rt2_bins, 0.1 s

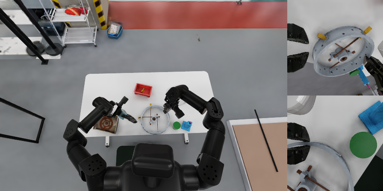R 441 -179 47, -3 0 -100, -54 84 1, 9. L 363 82 50, -27 -73 -63, -64 -36 68, 22. Camera 69 41 1227, 41 -2 -91, -2 -100 2

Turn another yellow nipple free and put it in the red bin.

0 133 131 128 128 128 137 255 128 128 128 128 128 128 196
